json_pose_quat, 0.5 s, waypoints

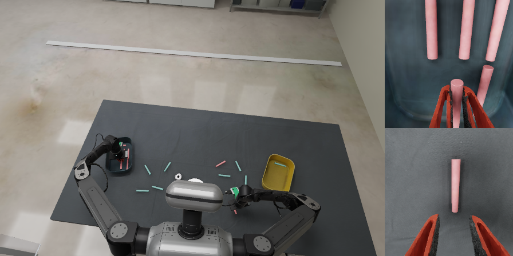R 257 -240 66, 0 1 -100, 35 -94 0, 30. L 485 477 39, 0 1 -100, 22 -98 -1, 9. Camera -107 -3 1363, 56 4 -83, 9 -100 2
{"right": {"position": [0.257, -0.240, 0.066], "rotation": [0.003, -0.984, -0.177, -0.002], "gripper": 0.030}, "left": {"position": [0.485, 0.477, 0.039], "rotation": [0.003, -0.994, -0.109, -0.001], "gripper": 0.009}}

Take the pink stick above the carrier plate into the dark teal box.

{"right": {"rotation": [0.002, -0.984, -0.178, -0.002]}, "left": {"position": [0.486, 0.474, 0.019], "rotation": [0.000, -0.994, -0.106, -0.004], "gripper": 0.000}}
